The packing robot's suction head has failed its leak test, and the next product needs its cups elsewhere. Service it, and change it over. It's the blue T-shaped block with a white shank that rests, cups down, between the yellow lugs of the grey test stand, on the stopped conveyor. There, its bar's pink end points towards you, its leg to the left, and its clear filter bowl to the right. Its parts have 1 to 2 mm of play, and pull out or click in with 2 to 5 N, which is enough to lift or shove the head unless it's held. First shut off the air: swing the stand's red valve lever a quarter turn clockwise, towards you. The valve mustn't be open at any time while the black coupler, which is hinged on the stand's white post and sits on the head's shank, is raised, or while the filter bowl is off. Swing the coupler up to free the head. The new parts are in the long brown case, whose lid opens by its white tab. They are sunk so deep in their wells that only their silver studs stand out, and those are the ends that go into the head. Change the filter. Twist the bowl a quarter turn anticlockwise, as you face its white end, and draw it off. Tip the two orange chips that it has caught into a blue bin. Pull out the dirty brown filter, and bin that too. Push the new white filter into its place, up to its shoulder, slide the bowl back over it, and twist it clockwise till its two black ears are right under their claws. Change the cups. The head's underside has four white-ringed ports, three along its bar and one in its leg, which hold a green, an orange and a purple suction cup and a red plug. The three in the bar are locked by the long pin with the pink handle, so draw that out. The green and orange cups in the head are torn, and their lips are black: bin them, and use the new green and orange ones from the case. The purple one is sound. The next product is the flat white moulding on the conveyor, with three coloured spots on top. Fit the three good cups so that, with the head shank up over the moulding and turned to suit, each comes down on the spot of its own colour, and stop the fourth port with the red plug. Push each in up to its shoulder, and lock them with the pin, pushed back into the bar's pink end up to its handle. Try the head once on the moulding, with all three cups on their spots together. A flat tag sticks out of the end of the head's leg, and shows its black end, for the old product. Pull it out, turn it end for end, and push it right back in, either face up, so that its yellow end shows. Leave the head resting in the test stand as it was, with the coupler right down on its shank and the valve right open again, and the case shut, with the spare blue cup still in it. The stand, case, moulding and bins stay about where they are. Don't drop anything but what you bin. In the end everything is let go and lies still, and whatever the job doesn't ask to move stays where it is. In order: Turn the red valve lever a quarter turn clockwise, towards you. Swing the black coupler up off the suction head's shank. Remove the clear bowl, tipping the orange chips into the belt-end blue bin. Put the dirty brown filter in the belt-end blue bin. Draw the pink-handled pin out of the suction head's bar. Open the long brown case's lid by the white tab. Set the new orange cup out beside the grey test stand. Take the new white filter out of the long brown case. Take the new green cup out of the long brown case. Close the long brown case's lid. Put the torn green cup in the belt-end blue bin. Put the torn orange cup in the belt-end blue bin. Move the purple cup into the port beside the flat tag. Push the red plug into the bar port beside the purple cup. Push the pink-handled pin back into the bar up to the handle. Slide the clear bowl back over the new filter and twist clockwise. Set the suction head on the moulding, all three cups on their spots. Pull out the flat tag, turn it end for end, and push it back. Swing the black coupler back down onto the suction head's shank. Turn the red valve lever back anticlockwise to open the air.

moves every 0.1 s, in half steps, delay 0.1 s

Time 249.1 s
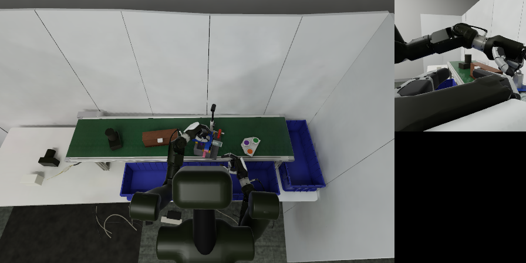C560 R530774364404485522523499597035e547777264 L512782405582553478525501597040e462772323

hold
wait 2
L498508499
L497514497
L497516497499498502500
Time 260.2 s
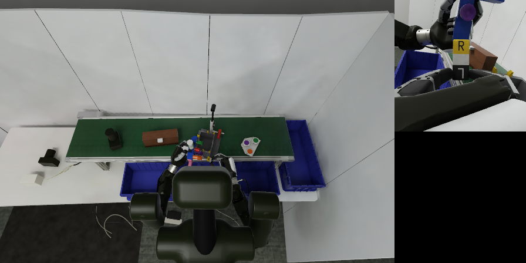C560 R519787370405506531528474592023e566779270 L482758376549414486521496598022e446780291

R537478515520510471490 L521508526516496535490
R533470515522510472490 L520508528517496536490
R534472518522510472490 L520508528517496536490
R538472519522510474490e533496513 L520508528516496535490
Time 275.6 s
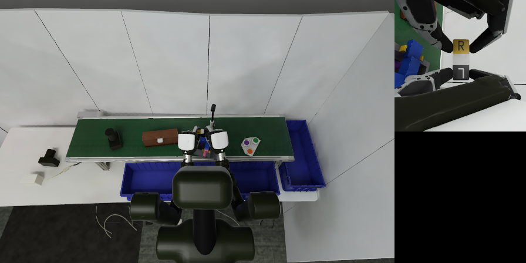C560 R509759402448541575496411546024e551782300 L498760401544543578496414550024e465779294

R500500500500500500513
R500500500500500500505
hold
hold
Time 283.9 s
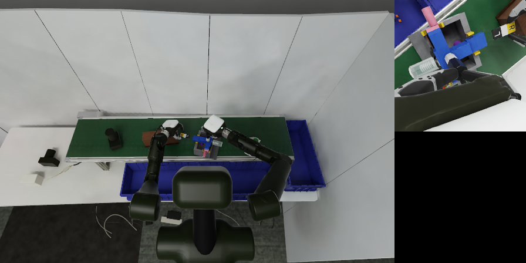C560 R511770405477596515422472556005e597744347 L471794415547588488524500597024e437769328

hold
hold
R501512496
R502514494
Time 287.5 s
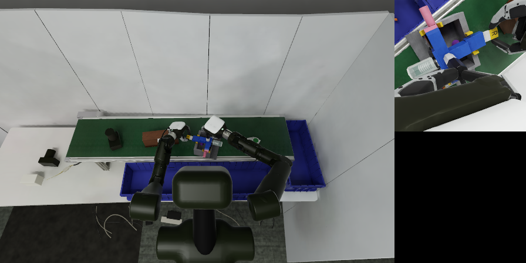C560 R511770405475595518423469555005e597746345 L481795412546588488525500597024e443771326

R505526491493500496500 L515498494
R506526489493500496500 L519498494
R505526491493500496500 L519498494
R505526491493500496500 L521498494
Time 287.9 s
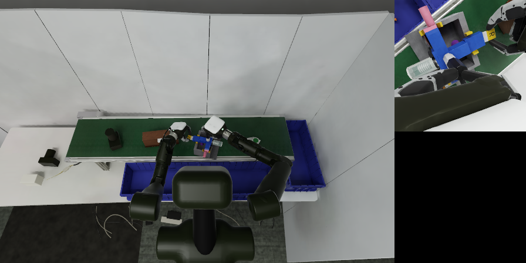C560 R511770405475595518423469555005e597746345 L482795412546588489524500597024e445771326

R505526491493500496500 L525498494
R505526491493500496500 L500500500500500500490
R505526491493500496500 L500500500
R506526489493500496500
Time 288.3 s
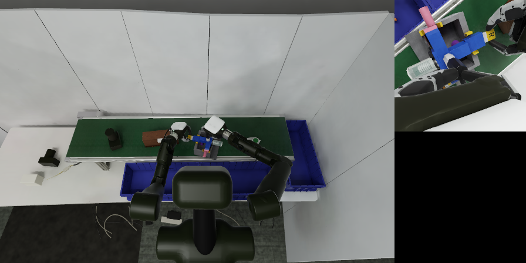C560 R511770405475595518423469555005e597746345 L483795412546588489523500597024e445771325

R506526489493500496500
R505526491493500496500
R506526489493500496500
R506526489493500496500 L504498499499504496490
R506526489493500496500 L509498499
R506528489493500496500 L510500497
R506528489493500496500 L507498498
R506526489493500496500 L513498498
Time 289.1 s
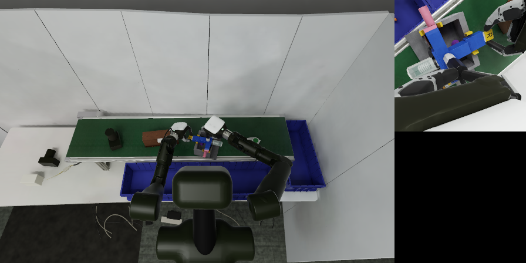C560 R511770405475595518423469555005e597746345 L484795411547588488525500597024e445771325

R506528489493500496500 L516498497
R506528489493500496500 L514498496
R506528489493500496500 L518498496e525504496
R506528489493500496500 L523498493e529504495
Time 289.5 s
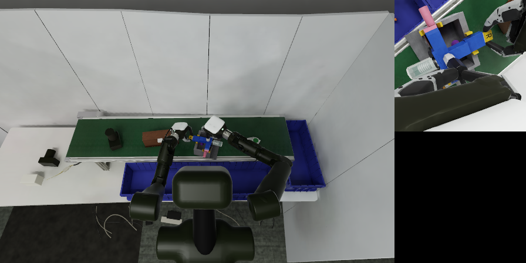C560 R511770405475595518423469555005e597746345 L484795411546588489524500597024e446771325

R506528489493500496500 L523498493
R506526489493500496500 L521498494
R505526491493500496500 L512498496
R506528489493500496500 L512498496
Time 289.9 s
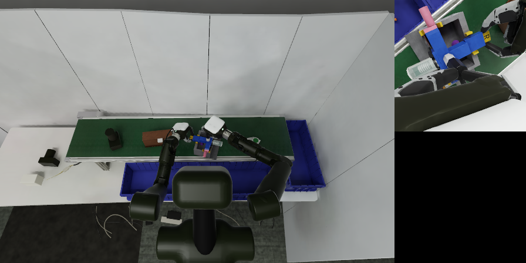C560 R511770405475595518423469555005e597746345 L486796411546588489523500597024e449772325

R506528489493500496500 L512498496
R506528489493500496500 L512498496
R506528489493500496500 L511498498
R506528489493500496500 L511498498
R506528489493500496500 L511498498
R506528489493500496500 L510498497500504500516
R506528489493500496500 L510498497500504500516
R506528489493500496500 L510498497501504498512
R506526489493500496500 L510498495
R506526489493500496500 L510500497
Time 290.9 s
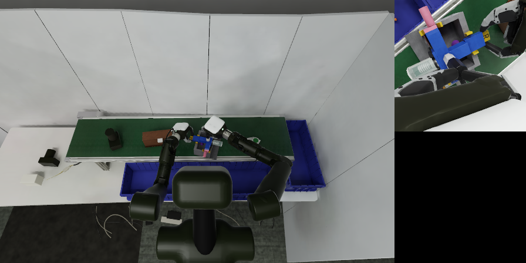C560 R511770405475595518423469555005e597746345 L486795411546588489524500597026e449772325

R506528489493500496500 L510498497
R506528489493500496500 L503498499
R506528489493500496500 L497500501
R506526489493500496500 L496502501
R506526489493500496500 L491502501
R506528489493500496500 L486504504
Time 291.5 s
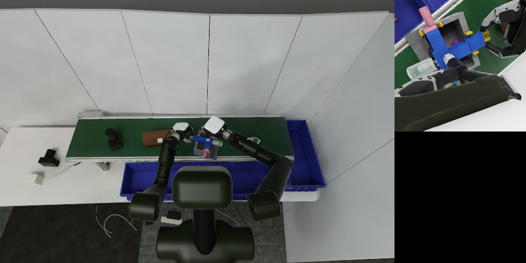C560 R511770405475595518423469555005e597746345 L486795411547588489525499597027e448772325

R506526489493500496500 L484504505
R506528489493500496500 L479504506
R506528489493500496500 L475506506
R506526489493500496500 L472506507
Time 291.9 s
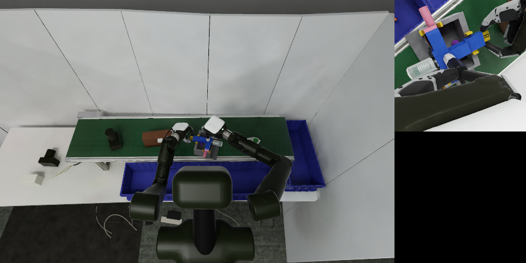C560 R511770405475595518423469555005e597746345 L486796411548587488527499596027e448772325

R506526489493500496500 L470506509499494504500
R506528489493500496500 L467506510499494504500
R506528489493500496500 L467506510501494503500
R506528489493500496500 L471504509501494503486
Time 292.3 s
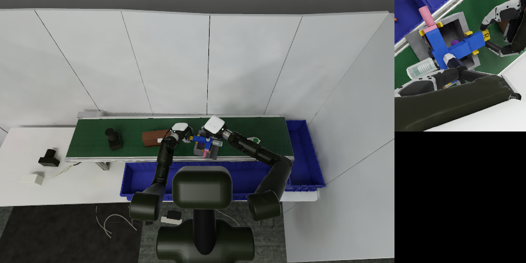C560 R511770405475595518423469555005e597746345 L485796411548587487527500596027e447772325

R506526489493500496500 L476502509501494503486
R506528489493500496500 L478502507501496503486
R506528489493500496500 L480502508501496503489
R506526489493500496500 L485502506501496503490
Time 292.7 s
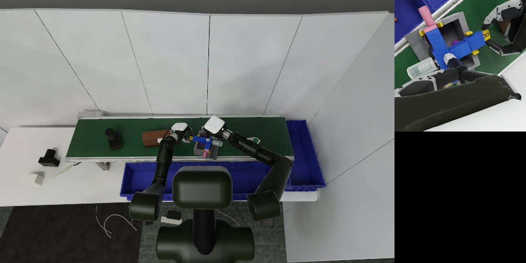C560 R511770405475595518423469555005e597746345 L484797411548587487527499596024e446771325

R506528489493500496500 L495502502499496502490
R506528489493500496500 L499500502
R506526489493500496500 L502502501
R506528489493500496500 L506502500
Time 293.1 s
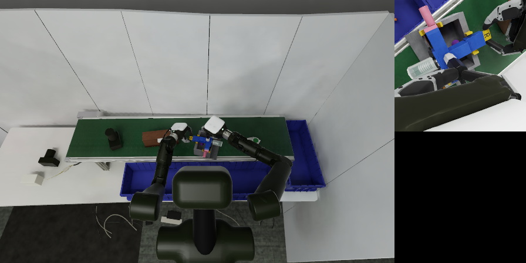C560 R511770405475595518423469555005e597746345 L484797411547587488526499596024e446772325

R506526489493500496500 L506502500
R506528489493500496500 L510502497
R506528489493500496500 L514500496
R506528489493500496500 L516502495
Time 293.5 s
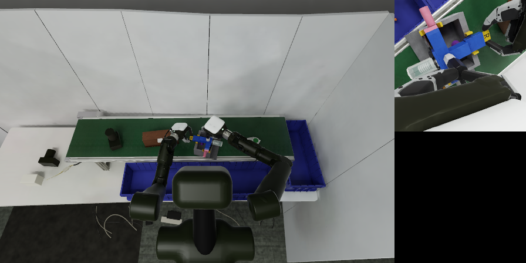C560 R511770405475595518423469555005e597746345 L484797411547588488525499597023e447772325

R506528489493500496500 L516502495
R506526489493500496500 L519502494
R506526489493500496500 L519500494
R506526489493500496500 L519500494
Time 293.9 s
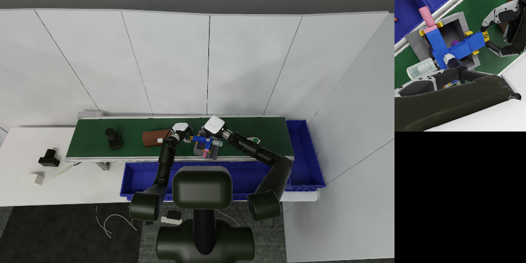C560 R511770405475595518423469555005e597746345 L485797411546588489524499597023e449772324

R506528489493500496500 L517500493
R506528489493500496500 L517500493
R506528489493500496500 L517500493
R506528489493500496500 L517502493
R506528489493500496500 L517502493
R506526489493500496500 L517500493
R506526489493500496500 L517500493
R506528489493500496500 L512500496498502499514
R506528489493500496500 L508500496
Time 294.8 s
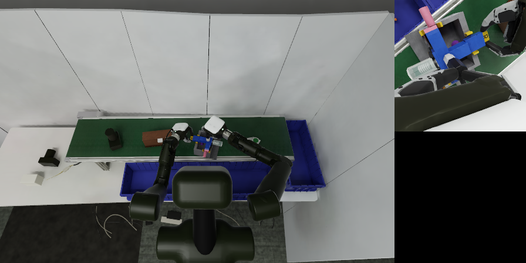C560 R511770405475595518423469555005e597746345 L485797411546588490523499597023e449772324

R506526489493500496500 L505500498500502500515
R506526489493500496500e493522485 L501500498500500500511
R506528489493500496500e491526484 L484482503500500500507
R504528489492502497500 L470464507
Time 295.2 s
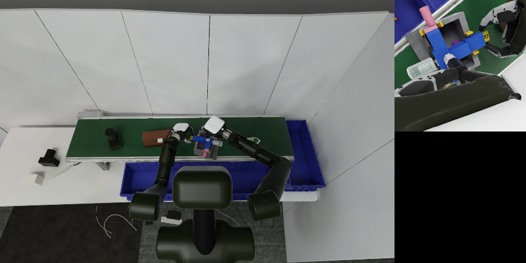C560 R511770405475595519422469555005e596747345 L486797411547588489524500597030e448772324

R510504491492502497500 L458452500502500501508
R511482493492500497500 L449444495504498501508
R530486506489502496519 L445448481502496501513
R547492522489506496519e515488499 L442450472502496501512
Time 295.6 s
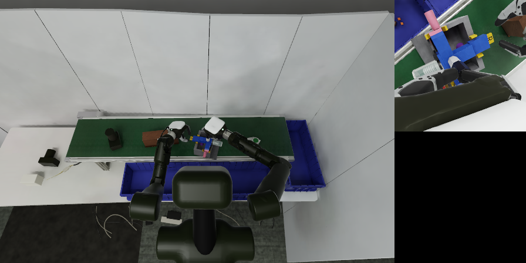C560 R512771403476596513422473557007e596748344 L480788409547588487526500597036e444771325

R547496529491508497509e511494498 L452464473502496501508
R547512529488508498522 L452466473502496501512
R554528529486508497521 L450460466500498500511
R550528528489508496511 L454466474502498501507
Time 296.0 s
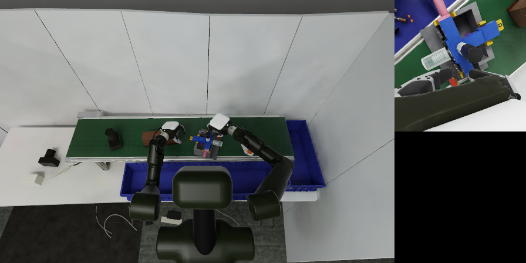C560 R520772408479598506424480561028e599746344 L472780403547587488526500597047e438771323

R544534526490508499520 L455468478501496503512
R542544525490508499519 L457468473499496502512
R547552524488508498510 L455462472502496501508e441488488
R530534517492506499500 L467476485502496501505e446488490
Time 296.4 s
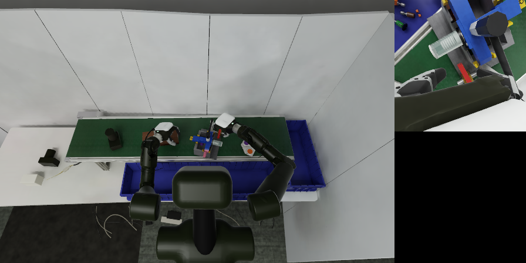C560 R529781413482598500426487566047e600745344 L465773397547587488526499597056e432771321

R523532512494504500514 L477494494
R518536510496502501514 L494500498
R520538511494504500509
R516532508494504500505
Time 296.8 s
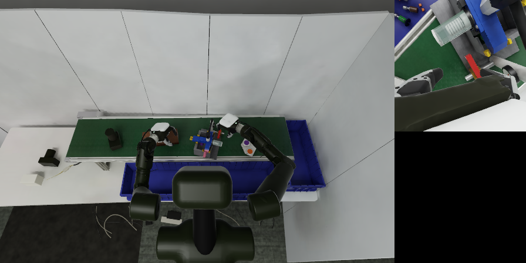C560 R535788416483599496428491569057e600745344 L462772396546588489525500597057e426769320

R505526504
R497522501 Le484494499
R494520498e498494506 Le484494499
R494518498e500492506
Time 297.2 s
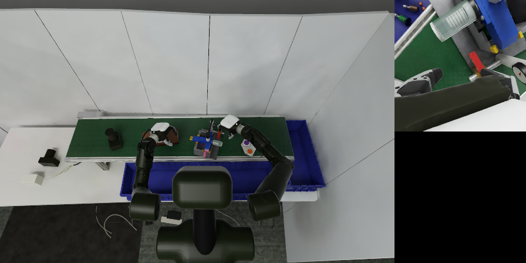C560 R536793417483598494429492570058e598746344 L462772396547588489524499597057e425769320

R498516499
R499510504
R499510504
R497506503
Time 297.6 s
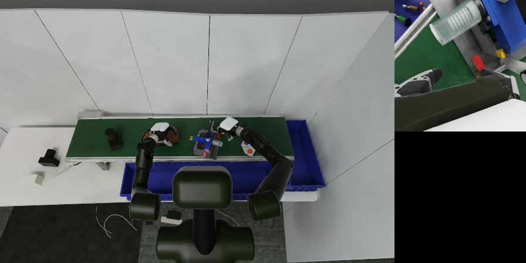C560 R536797416484598493429493570058e598746344 L461772396546588489524499597057e424769320

R496502501
hold
hold
hold
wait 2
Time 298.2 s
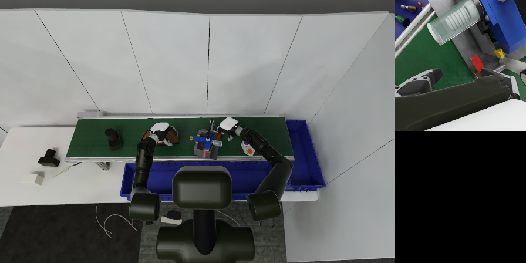C560 R536797416483598493429492570058e598747344 L461772396547588489524499597057e424768320

R496496505502500501500
R495494509504500501500
R490492509504498501500
R493502508
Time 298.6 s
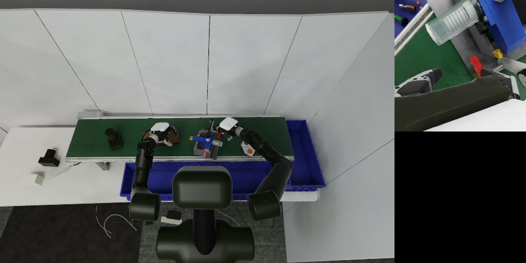C560 R535797417483598495429491570058e597747344 L461771396547588489524499597057e424768320

R494508504
R496512499
R496514499
R496514499e500494506
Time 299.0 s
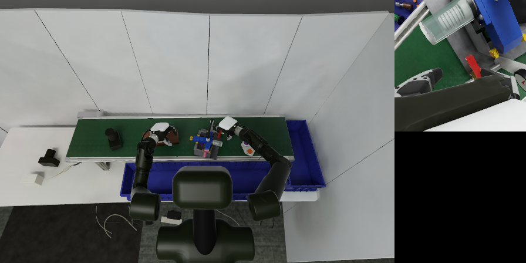C560 R534798418483598496429490569058e596747345 L461771396547588489524499597057e424768320

R496514499e500492506
R501516498
R499512502
R499510502
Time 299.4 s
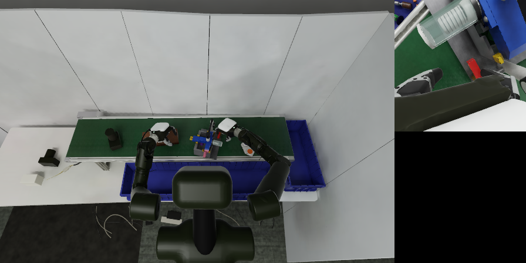C560 R534801417483598496428491569058e596747346 L461771396547588489524499597057e424768320

R496514499
R496516499
R499516497
R499518496
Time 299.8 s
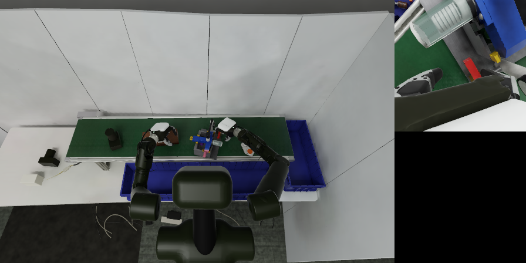C560 R533802418482598496429490569058e594747346 L461771396547588489524499597057e424768320

R499518497e498496506
R499516497e498494506
R501510498
hold
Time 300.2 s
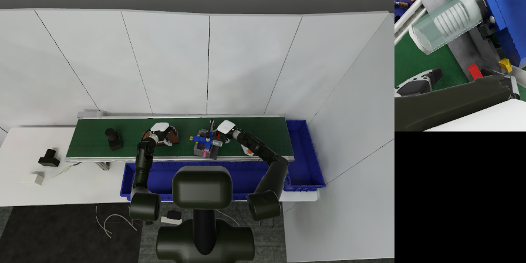C560 R533806417483598495428491568058e594747346 L461771396547588489524499597057e424768320

R501496504
hold
hold
hold
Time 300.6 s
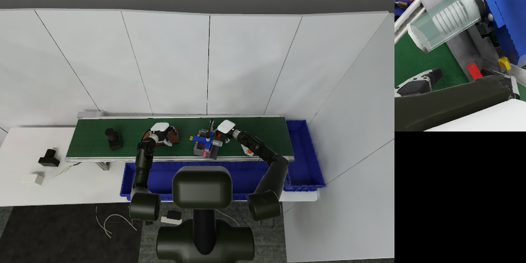C560 R533806417483598495428491569058e594747346 L461771396547588489524499597057e424768320

hold
R507498498
R514498496
R520498486499502496500
R527496477499502491500
R536498476497504484500
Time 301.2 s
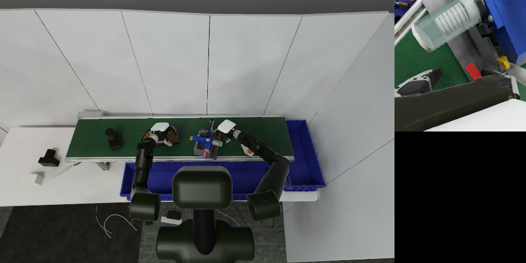C560 R534804416483599496428491569058e595746346 L461771396547588489524499597057e424768320

R541498478496504482500
R542498487496504480500
R545498498496502480500
R541498510496502480500
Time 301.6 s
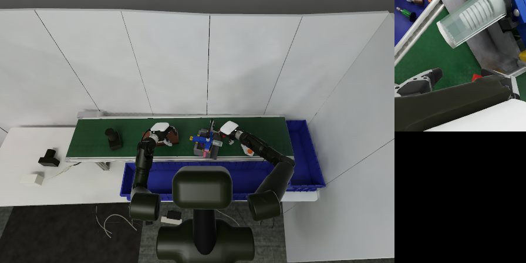C560 R540804413493600493430500571059e600744344 L461771396547588489524499597057e424768320

R535494520498504482500
R528494524499504485500
R524494527500504487500
R517498518501502492500
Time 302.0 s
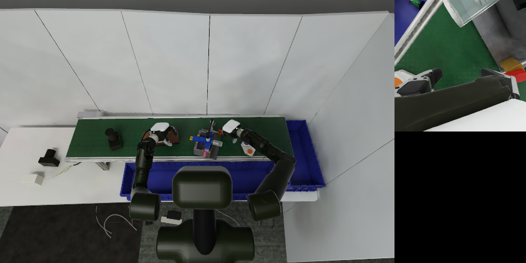C560 R546804415503600491432509573059e600741347 L461771396547588489524499597057e424768320

R509498510
R503492497503500499500
R498486487503500503500
R494460485
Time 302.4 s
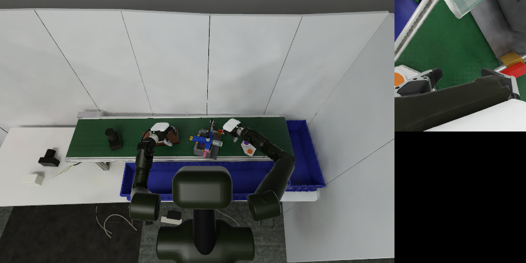C560 R546802416504600491432509573059e600740347 L461771396547588489524499597057e424768320

R503438492
R503428491
R501424490
R500436470
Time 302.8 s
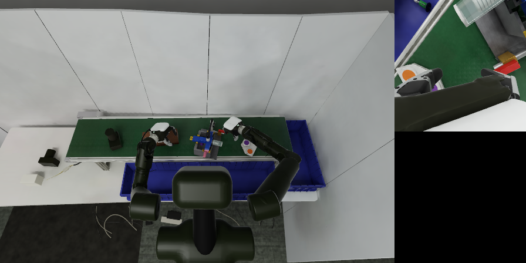C560 R546792414503600491432509573059e605736346 L461771396547588489524499597057e424768320

R500452449
R499466434
R500478430
R502486437e520518465
